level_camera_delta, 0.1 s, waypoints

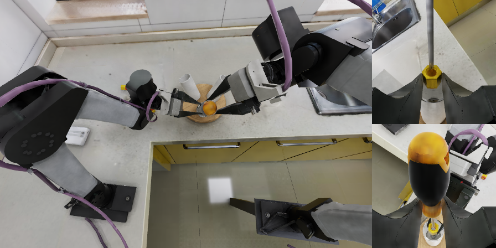R 35 310 177, -91 32 -28, -40 -43 81, 24. L 33 430 245, 98 1 -22, -20 47 -86, 25. Camera 555, -4 91 41, 100 5 0

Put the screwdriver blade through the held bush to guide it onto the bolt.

R500510505500500500476 L500498499502500500475
